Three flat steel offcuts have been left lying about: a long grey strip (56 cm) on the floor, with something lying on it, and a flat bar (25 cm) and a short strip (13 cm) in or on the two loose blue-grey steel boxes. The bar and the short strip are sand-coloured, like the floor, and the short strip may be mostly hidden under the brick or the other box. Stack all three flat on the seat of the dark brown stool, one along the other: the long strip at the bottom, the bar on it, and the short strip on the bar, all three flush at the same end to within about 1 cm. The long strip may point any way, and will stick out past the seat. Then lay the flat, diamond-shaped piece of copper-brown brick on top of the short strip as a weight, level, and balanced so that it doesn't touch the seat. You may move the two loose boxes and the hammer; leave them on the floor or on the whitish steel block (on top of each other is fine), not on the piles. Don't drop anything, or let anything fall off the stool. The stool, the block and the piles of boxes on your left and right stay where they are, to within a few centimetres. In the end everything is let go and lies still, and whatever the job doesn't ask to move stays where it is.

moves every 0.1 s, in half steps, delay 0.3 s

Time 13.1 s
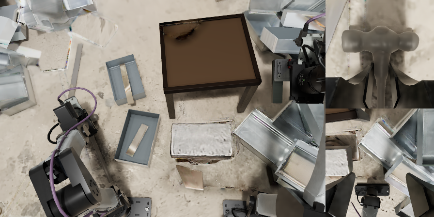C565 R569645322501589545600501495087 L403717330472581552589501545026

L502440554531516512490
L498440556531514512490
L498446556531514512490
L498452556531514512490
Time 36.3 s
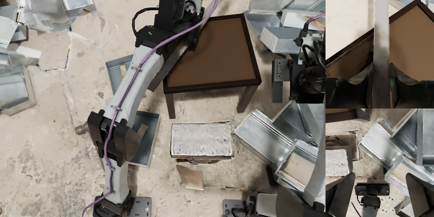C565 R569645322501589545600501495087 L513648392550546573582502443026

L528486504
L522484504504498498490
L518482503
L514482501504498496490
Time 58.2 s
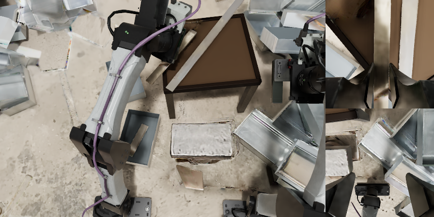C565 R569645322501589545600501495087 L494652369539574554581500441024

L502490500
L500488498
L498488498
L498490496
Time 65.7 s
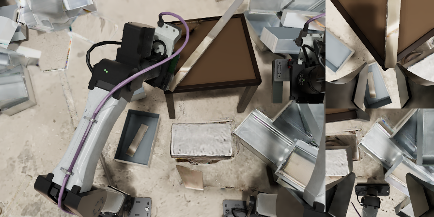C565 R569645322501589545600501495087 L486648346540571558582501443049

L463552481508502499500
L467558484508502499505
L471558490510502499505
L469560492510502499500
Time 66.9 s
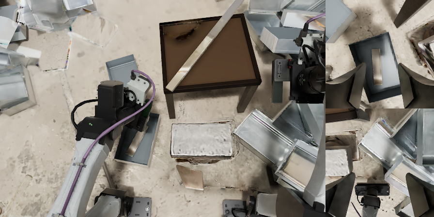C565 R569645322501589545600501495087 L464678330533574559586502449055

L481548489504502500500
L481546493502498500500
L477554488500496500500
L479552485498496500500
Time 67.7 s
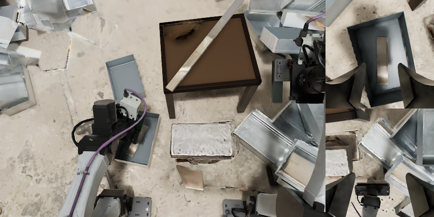C565 R569645322501589545600501495087 L456695325529575560588503453055

L501530486494502498500
L499528486494502498500
L499526488494502498500
L499528486494502498500
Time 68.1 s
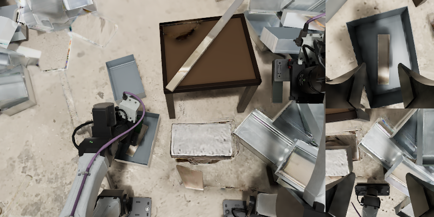C565 R569645322501589545600501495087 L454698324529575559589502454055

L499528486494502498500
L501524488494502498500
L501520492
L502516494
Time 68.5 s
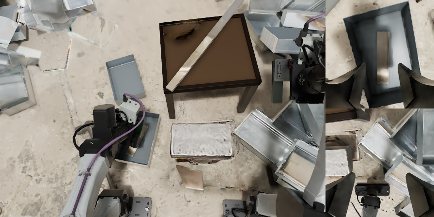C565 R569645322501589545600501495087 L454701322528576558589501455055

L502516494
L502516494
L502516494
L502516494
L502512496
L500504498
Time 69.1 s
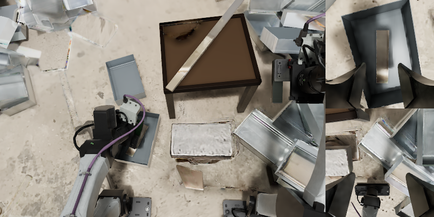C565 R569645322501589545600501495087 L454702322529577558589501455055

hold
hold
hold
hold
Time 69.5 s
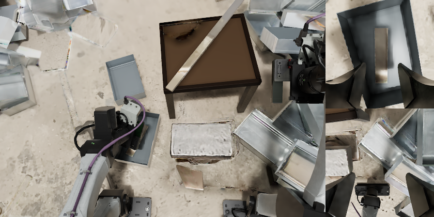C565 R569645322501589545600501495087 L454703321529577556589500454055

L501508514508500499500
L500516530516500501500
L500534524512500501500
L499542514508500501500
L499538510504500500500
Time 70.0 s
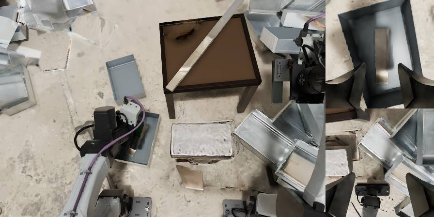C565 R569645322501589545600501495087 L454704322530576557589500454055

L498532506
L499524508
L500522506504498500500
L500520506
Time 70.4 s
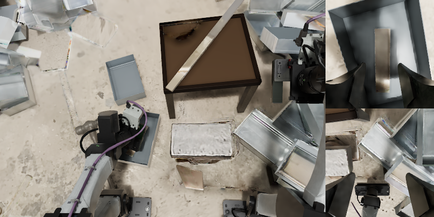C565 R569645322501589545600501495087 L454712322530576557589501453055

L500518504502498500500
L498514502
L496518496496498502496
L495520492494496502500
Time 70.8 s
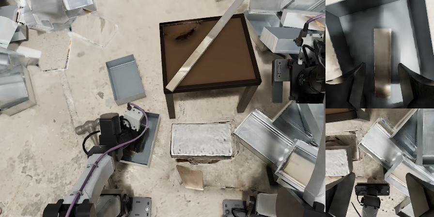C565 R569645322501589545600501495087 L454715322531575558588501453055

L495524488492496505500
L493524484492496505500
L493524484492496505500
L491522483490496505500
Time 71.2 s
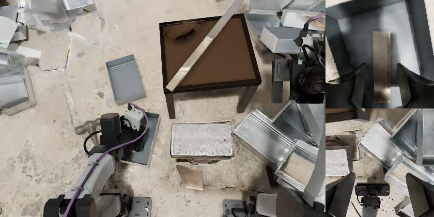C565 R569645322501589545600501495087 L455716323532574559588500452051

L493522482490496505500
L491520483490496505500
L491520483490496505500
L491520483490496505500
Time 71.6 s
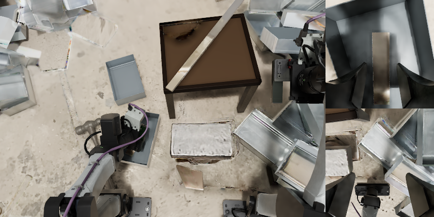C565 R569645322501589545600501495087 L455717323533574559588500452051

L491520483490494505500
L491520483490494507500
L491520483490494505500
L491520483490494505500
L491520483490494505460
L491520483490496505460
L493514486492496505466
L493510488494496502472
L493510488494496502472
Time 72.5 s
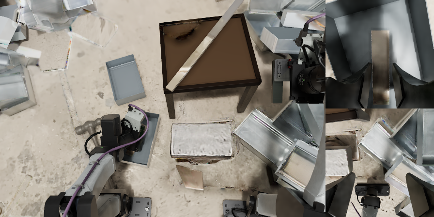C565 R569645322501589545600501495087 L455718323532575558588500452032

L493510488494496504472
L493496490494498504490
L493484490494496504490
L491460491494496504490
L494438494
L505406508
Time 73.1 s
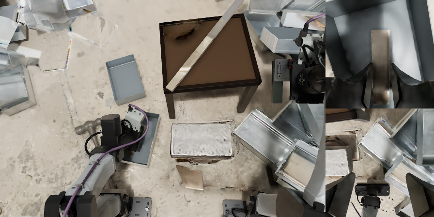C565 R569645322501589545600501495087 L455718323532575558588500452029

L516380525506504496490
L527358536508504493490
L536350533504504494490
L542348531499506492490
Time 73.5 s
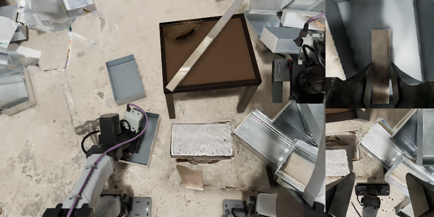C565 R569645322501589545600501495087 L452714319526580554590501456029

L542352527495504492490
L540360523491504493490
L539364517490506495490
L537366515492506495490
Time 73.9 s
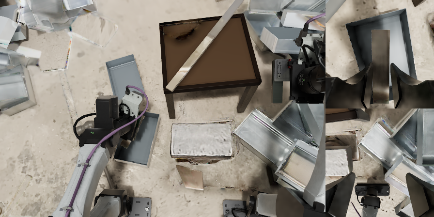C565 R569645322501589545600501495087 L456693326527579554589502454029

L537368513494506494490
L537372519498506494490
L540374523501506492490
L553376542507506491490
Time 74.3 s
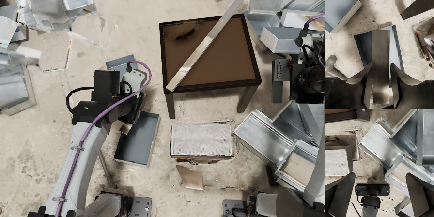C565 R569645322501589545600501495087 L460677331527582550588500453029

L566380555513506491490
L582408552513508491490
L585434542511510489490
L587452534507510489490
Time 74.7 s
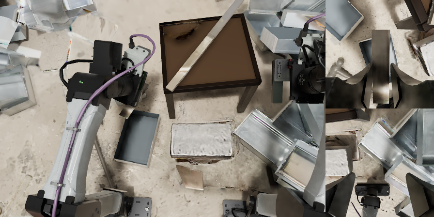C565 R569645322501589545600501495087 L466657339528582550587501451029

L566456525509508489490
L570456527511510489490
L574456527511512489490
L585454534513514487490
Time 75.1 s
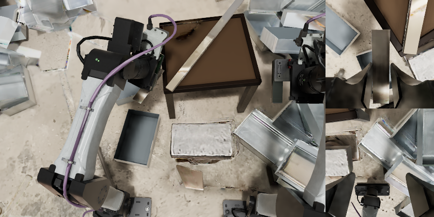C565 R569645322501589545600501495087 L478652347531581549584501446029

L574458529513512487490
L562464522511510487490
L554462520513508487490
L552460520515508487490
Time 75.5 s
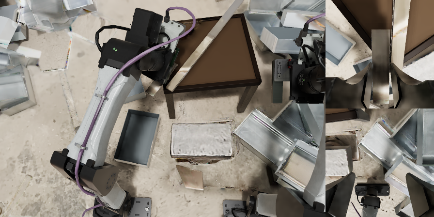C565 R569645322501589545600501495087 L486651351533581549582501442029

L549460519515508487490
L541458519515508485490
L533460518515506485490
L529462516515506485490
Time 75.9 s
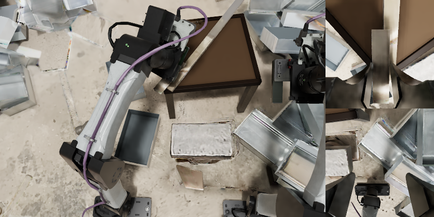C565 R569645322501589545600501495087 L493653353534582547579501439029

L527464514515506485490
L527468512513506485490
L525474508513506487490
L525474506511506487490
L525468508513506487490
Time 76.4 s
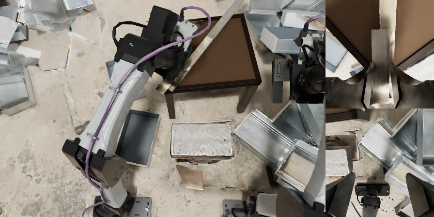C565 R569645322501589545600501495087 L494654353534582546579501439029

L525462506513506485490
L525462508513504485490
L525462506513506485490
L525462506513506485490
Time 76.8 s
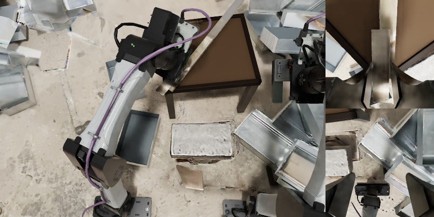C565 R569645322501589545600501495087 L494656353534583545579501439029

L523464506513504487490
L518466503511504489490
L512470499509504489490
L508476497505502492490
L504484498504502496490
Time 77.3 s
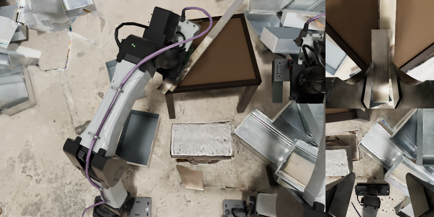C565 R569645322501589545600501495087 L496654354536581547579502438029

hold
hold
hold
hold
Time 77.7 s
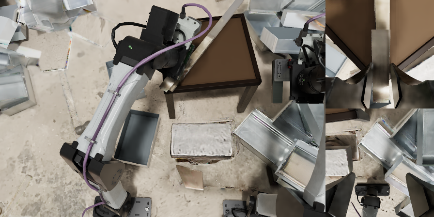C565 R569645322501589545600501495087 L497651354540577550578501437029

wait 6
L509504513498498500490
L516506521498496502490
L522512527496496502490
L517524517492494505490
L509534509490494507490
L502536502490496507490
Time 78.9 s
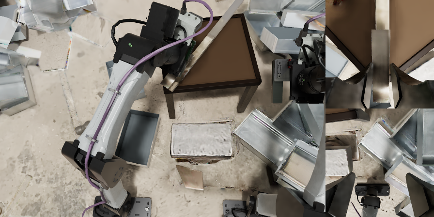C565 R569645322501589545600501495087 L499648356541575552578501437030

L500536502490496507490
L498534500492496507490
L498538498491496509490
L496542496489496509490
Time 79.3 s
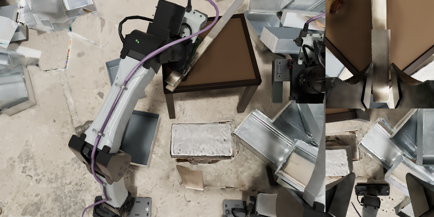C565 R569645322501589545600501495087 L502650358542575551577500437030

L494544494489496509490
L492544497489496509490
L492542497489494509490
L492538499491494509490
L492538499491496509490
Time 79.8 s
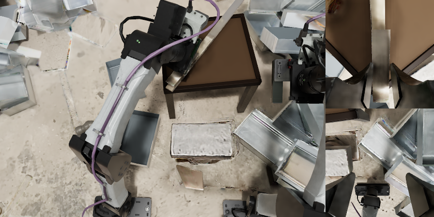C565 R569645322501589545600501495087 L503650358542575551577500436030

L492536499491496509490
L494532498492496507490
L496524498494496506490
L496514498
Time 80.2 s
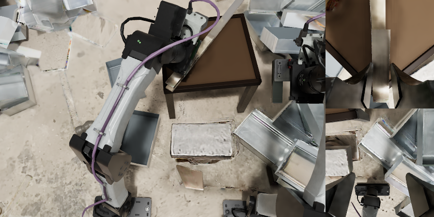C565 R569645322501589545600501495087 L502651358541576550577500437030

hold
hold
hold
hold
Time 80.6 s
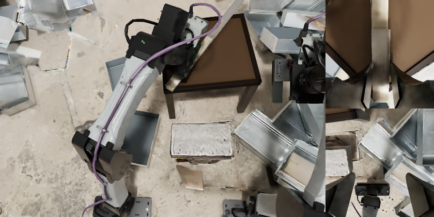C565 R569645322501589545600501495087 L502655358538579548579500438030

L500502498
hold
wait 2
L500500500500500498530
L500500500500500498530
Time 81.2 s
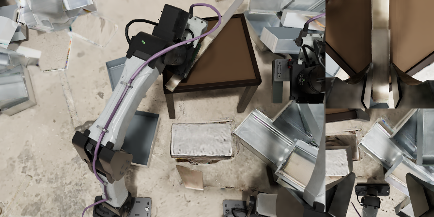C565 R569645322501589545600501495087 L501656358537580548579500438030

L500498500502500498526
L500496500
L500492502
L502486504
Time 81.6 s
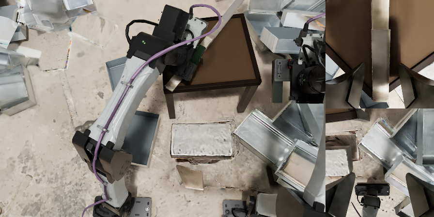C565 R569645322501589545600501495087 L501657357537580547579500438058

L502484504
R486504505508488499500 L502470502
R471510510518474497500 L500454500
R455524493520466499500 L496438498
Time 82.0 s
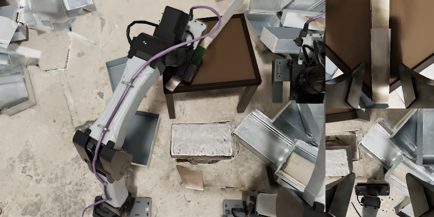C565 R569645322501589545600501495087 L501658357536581547579500439058

R438524480522460498500 L487442493
R442516480520464501500 L483478487488498507500
R442518480518464501500 L454512479481492509500
R442526480516466501500 L428528471481484509500
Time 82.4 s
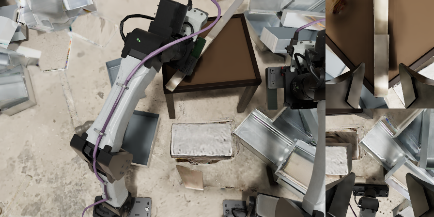C565 R566650319498589546600501503087 L502646359540574554579502439058

R440534476514466503500 L408526468482478507500
R438532474514466503500 L397508465490476503500
R440528476516466503500 L400484469500476500500
R438530476514466505500 L402482475504474500500
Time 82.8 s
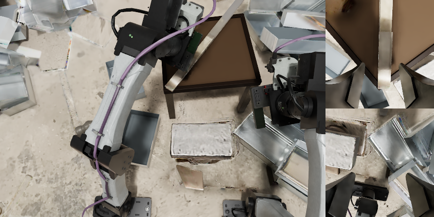C565 R557656313490587549598501519087 L497645358537577552581501442058

R457518487512476503500 L435486489506482500500
R457516489512478505500 L435494493504482500500
R453520487514476505500 L429498491502482500500
R442530476512472505500 L411498486502478500500
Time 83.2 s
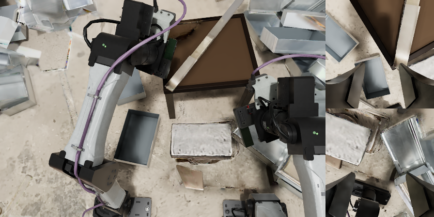C565 R548662306481585549594501534087 L481644352530578555588499452058

R457518483510480505500 L433492489504484500500
R457514489515480507500 L437486484506486500500
R453518491515480507500 L433486485504486500500
R443526482517476507500 L414490480502482500500
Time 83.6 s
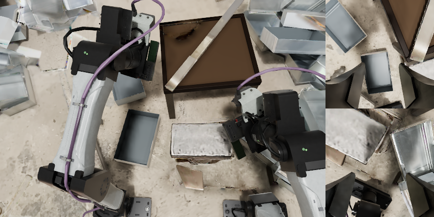C565 R542667302474584548589501546087 L470644351524578558593500462058

R457514491515484507500 L437492484500488500500
R460510497517486507500 L443492482500490500500
R458512499516484505500 L439492482500488500500
R447520490516478505500 L422490477500484500500
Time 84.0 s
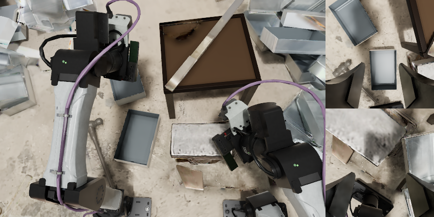C565 R534671297466582546581501558087 L457642349517576563597500474058

R460512495516484505500 L436492478500488502500
R453512493519482507500 L471498480
R441516490521476507500 L497506484496506500500
R445516490519478507500 L503510488494506500500
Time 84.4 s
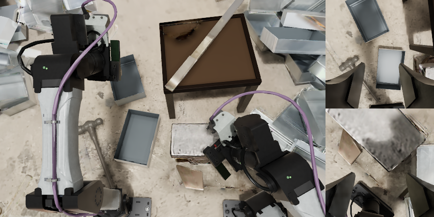C565 R528675293459579545573500568087 L446639348509574567599500485058

R441514488519476509500 L505510488494506500500
R435512491521474511500 L505508490494506500500
R443508494519478511500 L503508490494506500500
R439508490519476511500 L503508490494506500500
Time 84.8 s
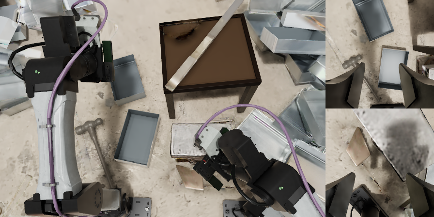C565 R520679288452577541561496579087 L443639347508573567599501488058

R431510489521472513500 L503508490494504498500
R439506488519476513500 L503506490
R443518486517476509500 L502504494
R447522488517478509500 L502502496
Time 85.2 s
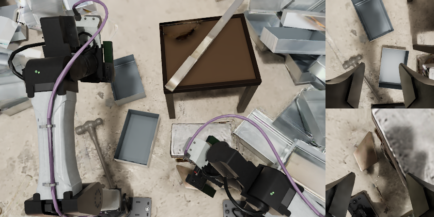C565 R512683284444574537548492588087 L443639347509574567599501486058

R453520489515480507500
R464524495512484505500
R468522504512490505500
R474526502512490503500
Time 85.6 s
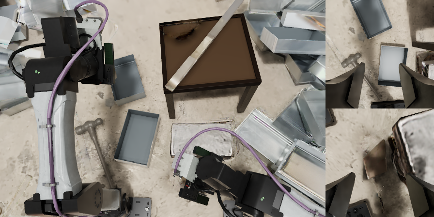C565 R505688279438572531534489594087 L444640346510575565599500485058

R482524503510492501500
R486516505508496501500
R490514507506498502500
R492514505506498502500
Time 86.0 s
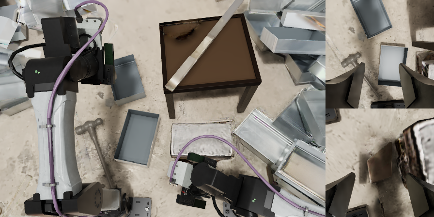C565 R502693277437572528528487595087 L444640345510575565599500485058

R496516504506498500500
R496514504
R496514504506498500500
R494510504
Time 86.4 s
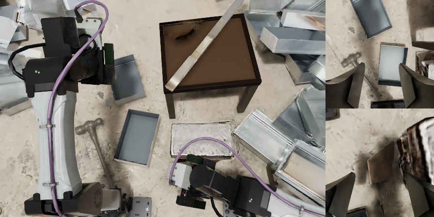C565 R502696277438573528527487595087 L444640345510575565599500485058

R492504505506498502500
R490500505506498504500
R490500507506498504500
R490500507506500504500
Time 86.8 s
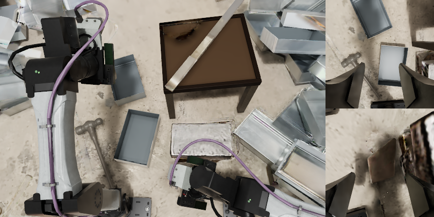C565 R503699276439575527526486596087 L444640345510575565599500485058

R490500507506500504500
R492500505
R494498504
R498498504
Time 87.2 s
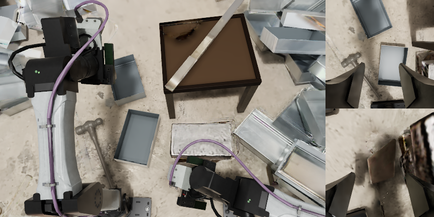C565 R503699277439574528526486595087 L444640345510575565599500485058

R498498502
hold
hold
hold
